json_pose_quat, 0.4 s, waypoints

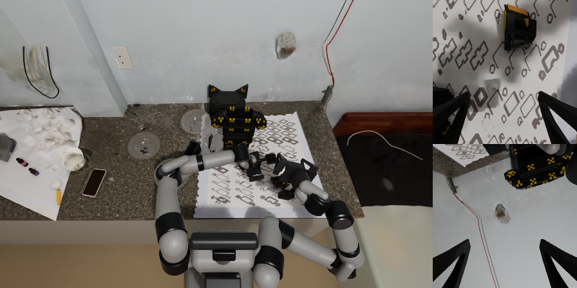R 274 -242 425, 93 0 -36, 10 96 27, 89. L 379 -185 122, 8 -43 -90, -99 -9 -4, 89. Camera -121 22 1140, 54 -1 -84, -1 -100 0
{"right": {"position": [0.274, -0.242, 0.425], "rotation": [0.560, 0.119, 0.816, 0.083], "gripper": 0.089}, "left": {"position": [0.379, -0.185, 0.122], "rotation": [0.135, 0.716, -0.661, 0.179], "gripper": 0.089}}

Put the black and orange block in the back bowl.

{"right": {"gripper": 0.090}, "left": {"position": [0.364, -0.307, 0.106], "rotation": [0.187, 0.709, -0.648, 0.204], "gripper": 0.090}}
